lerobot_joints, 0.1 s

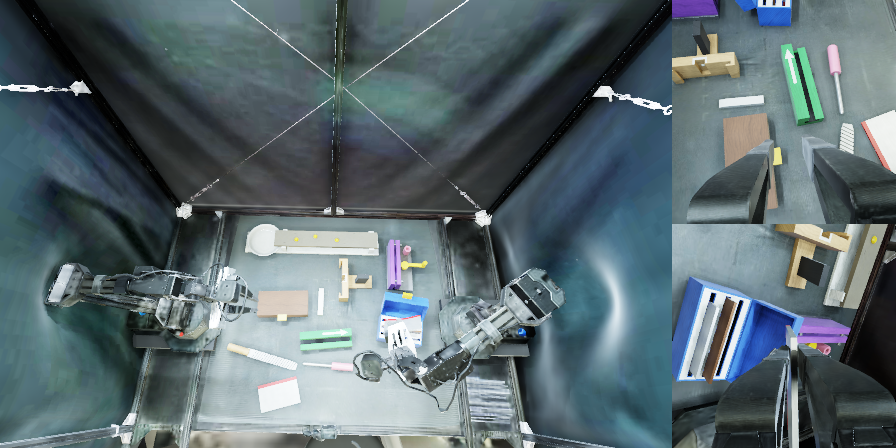R joints 33 -8 14 -35 91 17, -60 -158 256, 53 24 -81, 77 26 58, 4. L joints -2 -50 40 1 50 -1, -4 209 302, -2 -76 -65, -100 4 -1, 18. Camera -218 -1 1239, 44 -1 -90, 2 -100 2
{"right_j1.pos": 33.4, "right_j2.pos": -8.2, "right_j3.pos": 13.6, "right_j4.pos": -35.1, "right_j5.pos": 90.7, "right_j6.pos": 17.0, "right_grip.pos": 6, "left_j1.pos": -2.4, "left_j2.pos": -49.9, "left_j3.pos": 40.1, "left_j4.pos": 1.5, "left_j5.pos": 50.1, "left_j6.pos": -0.9, "left_grip.pos": 29}

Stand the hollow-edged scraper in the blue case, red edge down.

{"right_j1.pos": 23.5, "right_j2.pos": -13.2, "right_j3.pos": 20.5, "right_j4.pos": -26.3, "right_j5.pos": 80.9, "right_j6.pos": 12.8, "right_grip.pos": 0, "left_j1.pos": -2.4, "left_j2.pos": -49.9, "left_j3.pos": 40.1, "left_j4.pos": 1.5, "left_j5.pos": 50.1, "left_j6.pos": -0.9, "left_grip.pos": 29}
